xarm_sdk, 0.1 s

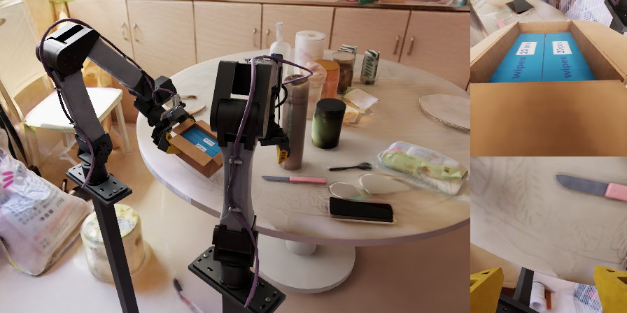R 262 -122 120, 1 -2 -100, 72 -69 2, 77. L 223 120 90, 11 -88 -46, -99 -9 -6, 72. Camera -427 -637 730, 61 54 -57, 66 -75 0
right.set_servo_cartesian([261.7, -122.4, 120.0, 178.8, 0.1, 46.1])
right.set_gripper_position(703)
left.set_servo_cartesian([222.6, 120.2, 89.7, -172.7, -62.2, -91.2])
left.set_gripper_position(660)

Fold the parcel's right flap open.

right.set_servo_cartesian([270.9, -129.6, 125.8, 179.8, -2.5, 57.0])
right.set_gripper_position(694)
left.set_servo_cartesian([216.5, 130.9, 122.9, -181.3, -58.1, -85.2])
left.set_gripper_position(514)
